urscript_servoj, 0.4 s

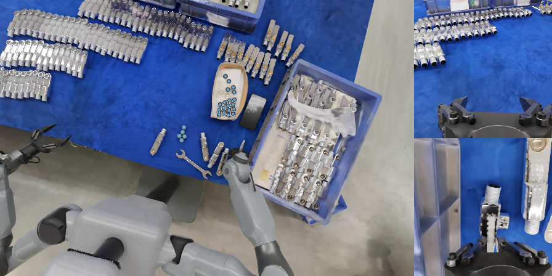R joints 98 32 -146 119 -30 32 -46, 424 -379 20, 28 -15 -95, 8 99 -13, 17. L joints 133 -49 -112 -122 -52 36 50, 292 450 120, 75 -32 -58, -37 -93 3, 89. Camera 398 -209 1053, 4 1 -100, 26 -97 0
servoj([1.7129, 0.5506, -2.5504, 2.0761, -0.5202, 0.5668, -0.8068]) # right
rq_move(207) # right
servoj([2.3229, -0.8520, -1.9485, -2.1304, -0.9069, 0.6197, 0.8755]) # left
rq_move(0) # left

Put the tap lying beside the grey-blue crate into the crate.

servoj([1.8401, 0.6662, -2.5332, 2.0449, -0.2934, 0.6527, -0.8923]) # right
rq_move(255) # right
